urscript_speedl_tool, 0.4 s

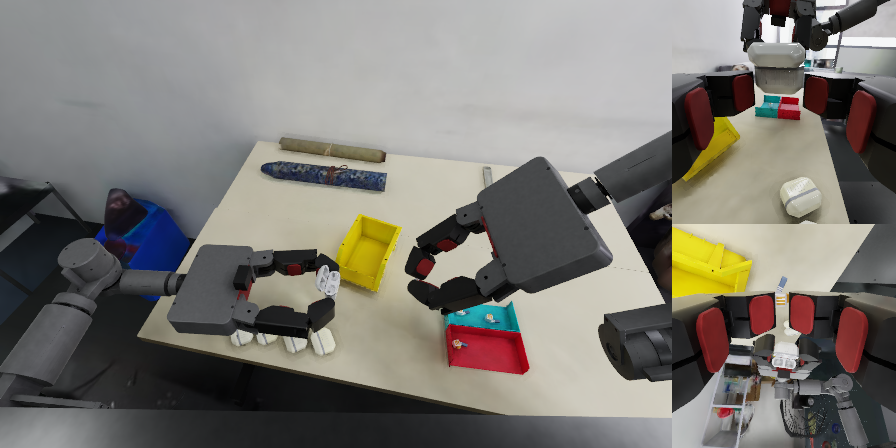R 138 523 324, -63 77 4, -1 4 -100, 3. L -11 538 314, 100 0 -7, -7 0 -100, 35. Base. Camera 1439, -1 74 67, 100 1 0

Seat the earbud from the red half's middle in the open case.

speedl(in_tool([-0.172, -0.015, 0.008, 0.06, -0.95, -0.22]), a=5) # right
rq_move(255) # right
speedl(in_tool([0.000, 0.000, 0.000, 0.00, 0.00, 0.00]), a=5) # left
rq_move(195) # left
set_base([0.000, 0.000, -0.002])
